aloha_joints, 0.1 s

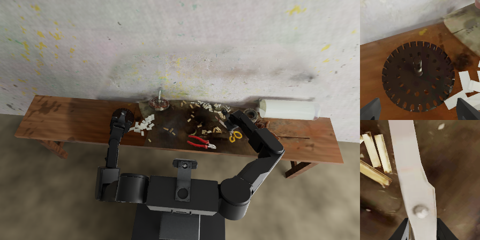R joints -64 38 83 -62 -73 12 70, 527 -287 53, 2 3 -100, 60 -80 -1, 25. L joints 8 -32 9 103 17 -11 -60, 467 409 163, 79 15 -59, -6 -94 -33, 70. Camera -168 5 1327, 50 3 -87, 8 -100 1
[0.132, -0.562, 0.153, 1.799, 0.299, -0.193, -1.042, 0.70, -1.118, 0.670, 1.455, -1.075, -1.275, 0.213, 1.221, 0.25]

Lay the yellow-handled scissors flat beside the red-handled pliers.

[0.132, -0.562, 0.153, 1.799, 0.299, -0.193, -1.042, 0.70, -1.139, 0.753, 1.463, -1.157, -1.240, 0.362, 1.195, 0.00]
